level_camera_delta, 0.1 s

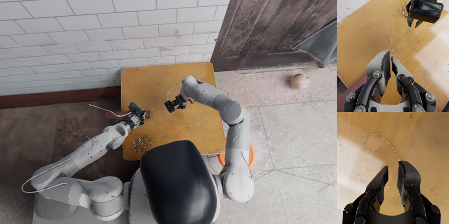R 43 1232 428, -30 94 -16, -48 0 88, 15. L -148 1097 344, 58 47 67, 75 0 -66, 1. Camera 1327, -1 95 30, 100 1 0

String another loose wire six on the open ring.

R525513503507482493501 L500500500500500500499
